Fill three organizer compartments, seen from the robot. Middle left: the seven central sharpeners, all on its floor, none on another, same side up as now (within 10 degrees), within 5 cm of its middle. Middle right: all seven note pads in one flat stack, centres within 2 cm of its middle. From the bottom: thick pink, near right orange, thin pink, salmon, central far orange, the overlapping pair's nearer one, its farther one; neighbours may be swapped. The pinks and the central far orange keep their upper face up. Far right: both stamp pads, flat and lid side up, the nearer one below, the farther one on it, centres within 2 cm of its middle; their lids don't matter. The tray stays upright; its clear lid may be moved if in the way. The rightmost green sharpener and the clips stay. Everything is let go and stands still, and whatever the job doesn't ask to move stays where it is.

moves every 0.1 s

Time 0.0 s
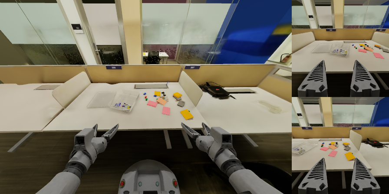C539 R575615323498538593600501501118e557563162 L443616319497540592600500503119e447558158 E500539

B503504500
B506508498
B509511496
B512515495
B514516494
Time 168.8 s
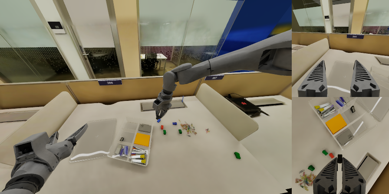C538 R522631350489599502431491572018e602518309 L403600309467540586593500536119e430527158 E500539

R467504485500491501490
R466503486501490501490
R464501488502490501490
R463501487502489502490
R463501487502489502490
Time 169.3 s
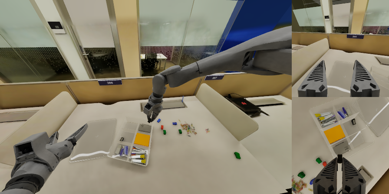C538 R506632344487599502420488559018e593520314 L403600309467540586593500536119e430527158 E500539

R463502487502490501490
R463501488502490501490
R463501489502490501490e477510508
R463501489502490502490e478512507
R466503486501490501490
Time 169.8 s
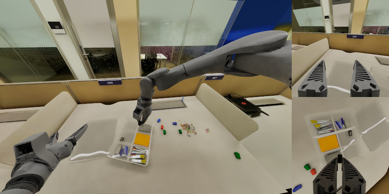C538 R488632338484599503412484545018e582523318 L403600309467540586593500536119e430527158 E500539

R465502486502490501490
R464501487502490501490
R464502488502490501490
R467503489502491501490
R472503490502492501490
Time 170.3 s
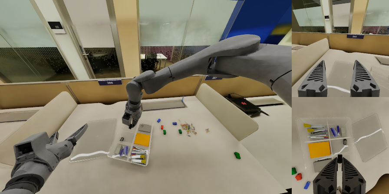C538 R472632332482598503406482530018e570525320 L403600309467540586593500536119e430527158 E500539

R477502492502494501490
R486501495501496501490
R488503497501496501490e493508500
R488505498501497501490
R491507496501497500490
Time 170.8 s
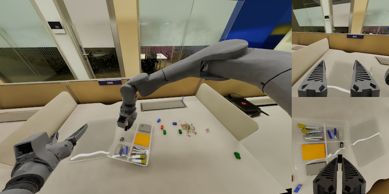C538 R465634329480598503405480523018e564528320 L403600309467540586593500536119e430527158 E500539

R492505497
R494504498501498500490
R495504499500498500490
R495504500500498501490
R495504500501498501490
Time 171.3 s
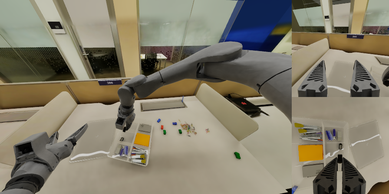C538 R462635328480598503404480520018e562529320 L403600309467540586593500536119e430527158 E500539

R495504499
R497504499
R499503501
R500502502
R500502503
